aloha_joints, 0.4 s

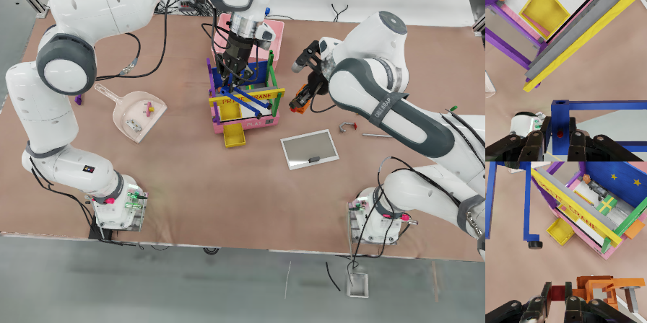R joints 10 -40 34 -143 43 119 -32, 248 -140 367, 2 38 -93, 84 -51 -19, 16. L joints -14 30 -53 -78 7 72 -35, 294 79 368, -43 26 -87, -51 -86 0, 20. Camera -207 10 1090, 32 1 -95, 5 -100 1
[-0.238, 0.515, -0.925, -1.355, 0.127, 1.254, -0.603, 0.24, 0.175, -0.705, 0.597, -2.488, 0.756, 2.072, -0.567, 0.19]

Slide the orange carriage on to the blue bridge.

[-0.200, 0.472, -0.929, -1.413, 0.100, 1.293, -0.604, 0.00, 0.288, -0.797, 0.506, -2.527, 0.954, 2.024, -0.560, 0.00]
